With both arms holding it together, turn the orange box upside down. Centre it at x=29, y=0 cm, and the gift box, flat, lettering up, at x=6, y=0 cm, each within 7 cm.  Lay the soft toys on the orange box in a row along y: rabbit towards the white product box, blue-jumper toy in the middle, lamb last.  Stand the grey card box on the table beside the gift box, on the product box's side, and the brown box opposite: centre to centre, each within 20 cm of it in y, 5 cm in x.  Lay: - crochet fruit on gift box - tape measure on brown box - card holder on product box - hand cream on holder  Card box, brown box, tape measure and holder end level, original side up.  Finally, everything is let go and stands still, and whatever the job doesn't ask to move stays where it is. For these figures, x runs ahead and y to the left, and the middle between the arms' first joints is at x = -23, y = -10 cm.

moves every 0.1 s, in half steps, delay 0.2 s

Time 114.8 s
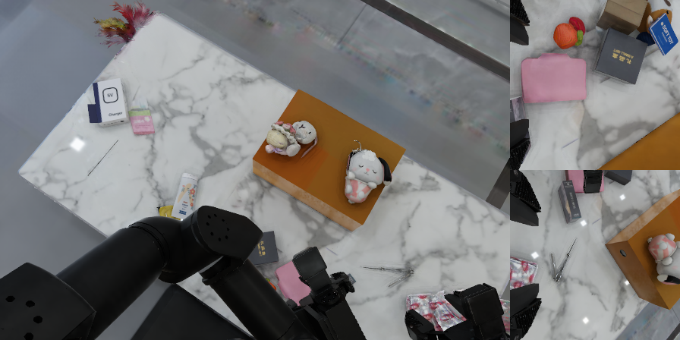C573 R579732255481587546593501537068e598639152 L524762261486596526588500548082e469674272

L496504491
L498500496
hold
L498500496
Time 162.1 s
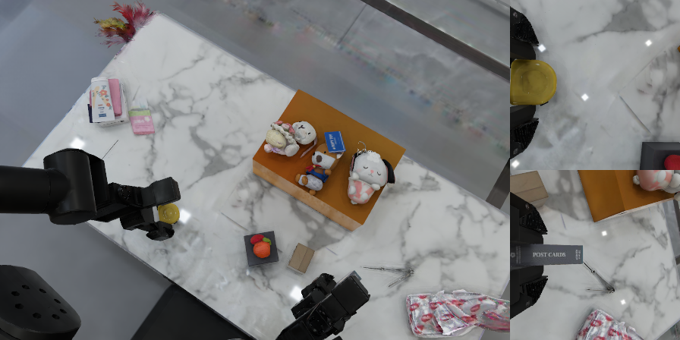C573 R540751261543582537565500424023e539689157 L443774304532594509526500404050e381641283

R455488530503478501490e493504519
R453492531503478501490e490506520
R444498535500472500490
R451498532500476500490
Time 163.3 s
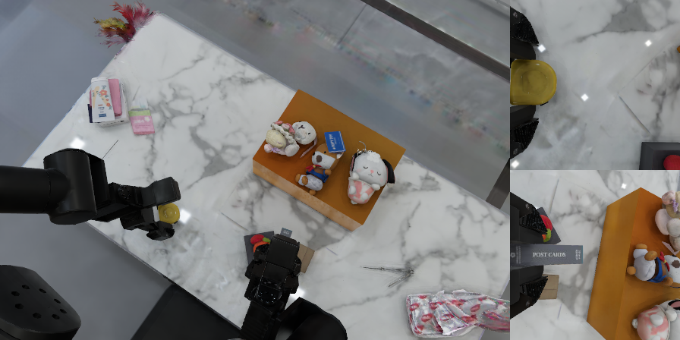C573 R508748281516582555595501470023e541691176 L444774304532594509526500404050e381641283

R449498533499474498490e518490556
R455498535501476497490
R443498538502472499490
R451498532502476499490
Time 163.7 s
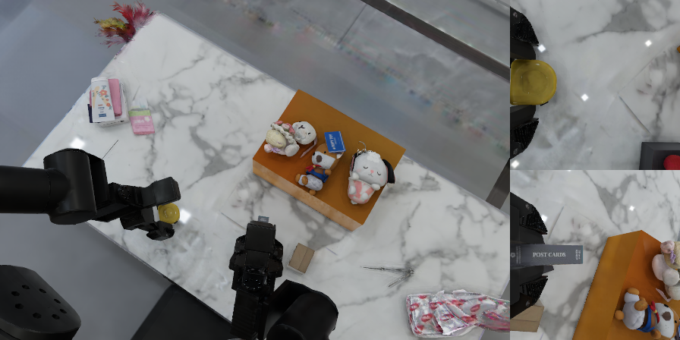C573 R497748287506582557599501488023e543690186 L444774304532594509526500404050e381641283

R454504533501474497490
R446512535499468498490e511476570
R462506527499476498490e516478557
R482524522503476496490
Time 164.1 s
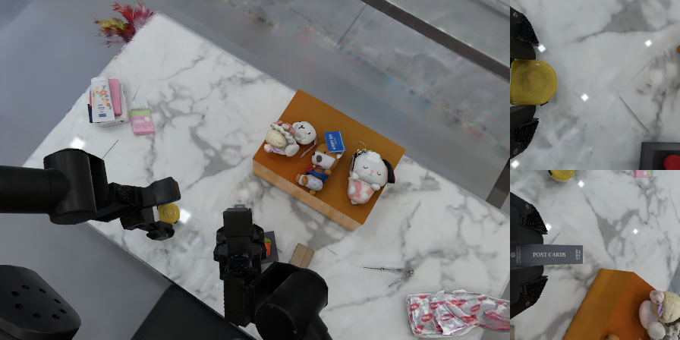C573 R486749293494582557600502508023e542687196 L444774304532594509526500404050e381641283

R475546518502466499490
R486562509499466498490
R501560506500472496490
R504556500500478496490
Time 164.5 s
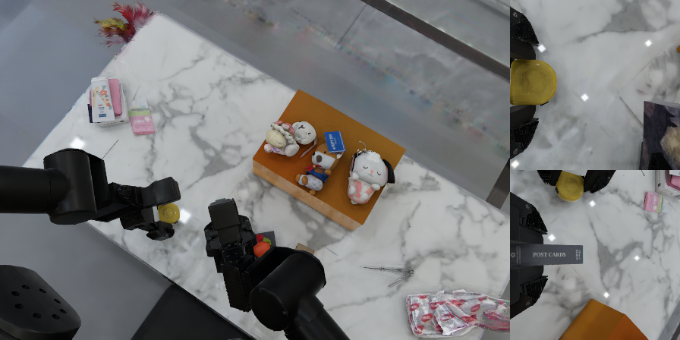C573 R479755297481582555596503529023e546683205 L444774304532594509526500404050e381641283

R505532502499488498490
R504524503499490498490
R500524504502488499490
R503526501502490499490
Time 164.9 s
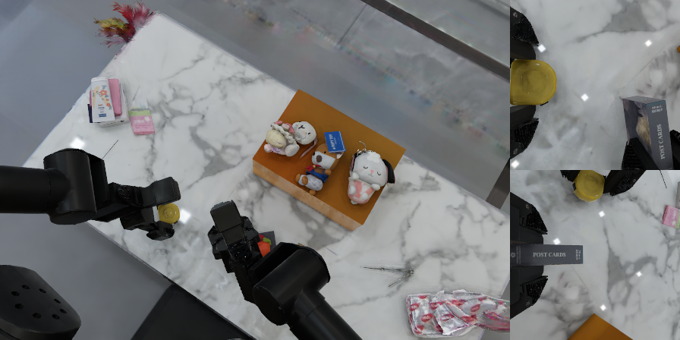C573 R479764297475582551591502542023e548681209 L444774304532594509526500404050e381641283

R503524501500492500490
R503514501
R502510504
R499510503
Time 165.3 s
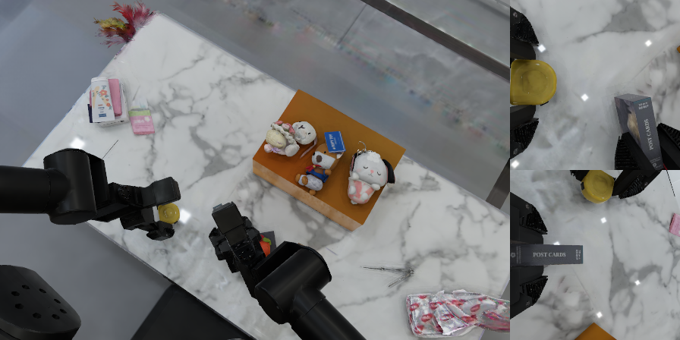C573 R479769297472582550588502547023e548680211 L444774304532594509526500404050e381641283

R501514502
R500516500
R497514499
R496508497499498498524
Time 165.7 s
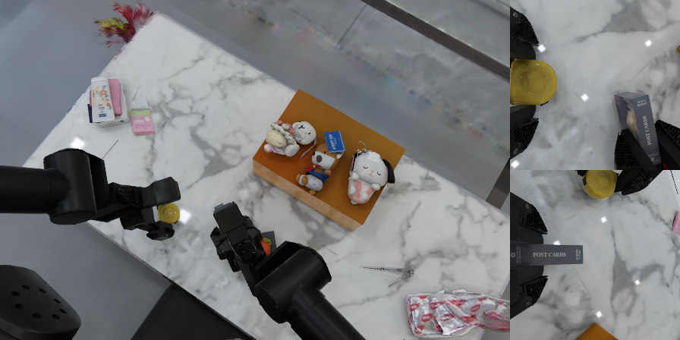C573 R479771298472582550588501548023e547680211 L444774304532594509526500404050e381641283

R497504499500498500524
R498500501500498500521
R502502499501500497509
hold
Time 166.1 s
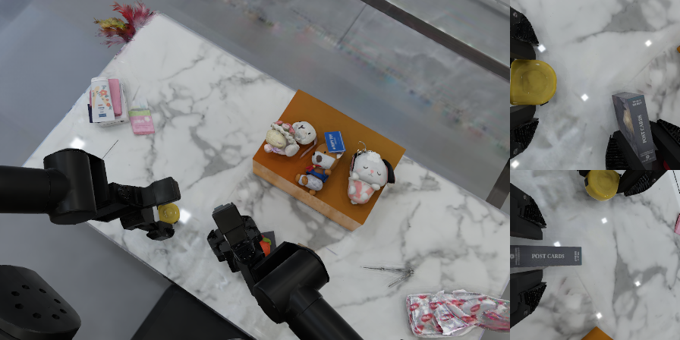C573 R478772298471582550588502548040e546680211 L444774304532594509526500404050e381641283

hold
hold
hold
hold
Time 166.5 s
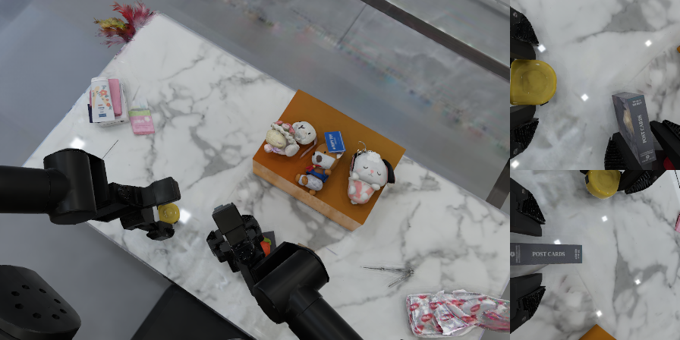C573 R479772298472582550588500548045e546680211 L444774304532594509526500404050e381640283

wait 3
R506472493 L510470498500498500490
R508446485 L519440493500496500490
R524418480 L542416491501494497490
R535404475501502502500 L555406485501494497490
